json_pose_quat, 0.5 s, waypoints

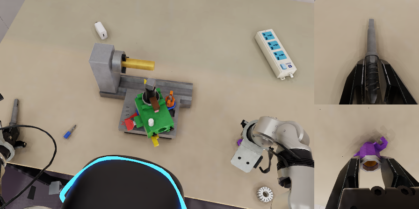R 349 -215 38, 25 -7 -97, 29 96 1, 28. L 205 447 9, 79 36 -50, 43 -90 3, 18. Camera 46 -38 710, 44 13 -89, 28 -96 0
{"right": {"position": [0.349, -0.215, 0.038], "rotation": [0.129, 0.144, 0.981, -0.015], "gripper": 0.028}, "left": {"position": [0.205, 0.447, 0.009], "rotation": [0.098, -0.842, -0.197, -0.492], "gripper": 0.018}}

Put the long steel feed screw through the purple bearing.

{"right": {"position": [0.348, -0.215, 0.062], "rotation": [0.127, 0.142, 0.982, -0.014], "gripper": 0.000}, "left": {"position": [0.204, 0.444, 0.027], "rotation": [0.091, -0.851, -0.203, -0.476], "gripper": 0.000}}
